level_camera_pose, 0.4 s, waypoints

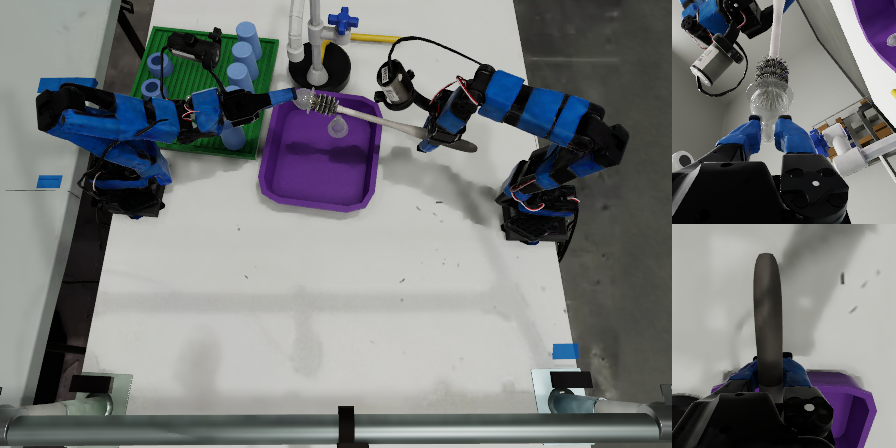R 154 580 339, -19 97 11, -17 8 -98, 10. L -62 515 381, 95 -4 30, -14 83 55, 8. Camera 672, 2 94 33, 100 -2 0
R539645335481597511483508402010 L484629345595496530486583555008

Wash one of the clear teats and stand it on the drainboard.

R548647333482598512487509401000 L484629345596496529486583555000
